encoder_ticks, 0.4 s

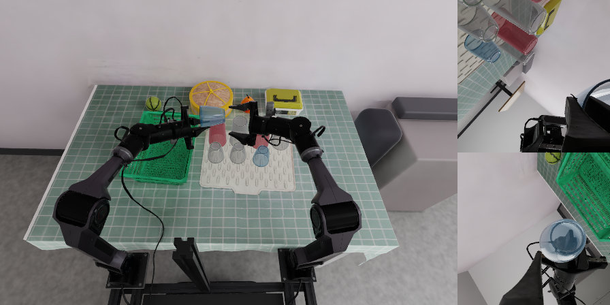R joints 8 90 -80 75 53 37, 385 -70 321, 47 83 -30, -53 0 -85, 84. L joints -16 93 -74 -79 40 -35, 404 25 283, 49 -82 -30, 63 9 77, 13. Camera -147 -25 926, 56 -4 -83, -3 -100 3
2143,3077,1136,2904,2648,2472,84,1867,3108,1207,1155,2507,1652,13

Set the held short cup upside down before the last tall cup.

2147,3067,1139,2907,2639,2476,85,1871,3110,1205,1153,2522,1654,0
